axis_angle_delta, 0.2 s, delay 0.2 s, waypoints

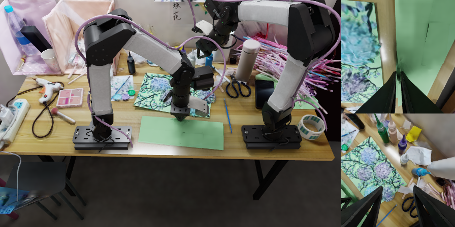R 302 -77 156, 29 30 -91, 69 -72 -2, 59. L 76 21 37, 0 -1 -100, -99 11 0, 8. Camera -501 63 784, 62 -1 -78, -1 -100 0

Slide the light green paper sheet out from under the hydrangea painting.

right position: 0.8 0.3 3.6; rotation: 0.54 -0.83 0.12 6.5; gripper: 6.0
left position: 0.2 0.5 -1.3; rotation: 0.88 -0.26 -0.40 1.8; gripper: 0.0
